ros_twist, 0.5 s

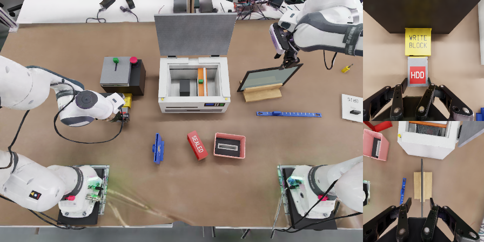R 490 -382 244, -3 -1 -100, 99 14 -3, 55. L 308 375 22, 14 0 -99, -2 -100 -1, 56. Camera -14 35 938, 32 2 -95, 0 -100 -2

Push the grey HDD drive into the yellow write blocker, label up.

right_twist: {linear: {x: 0.000, y: 0.000, z: 0.000}, angular: {x: 0.00, y: 0.00, z: 0.00}}
right_gripper: {position: 0.055}
left_twist: {linear: {x: -0.001, y: 0.000, z: 0.000}, angular: {x: 0.00, y: 0.00, z: 0.00}}
left_gripper: {position: 0.015}
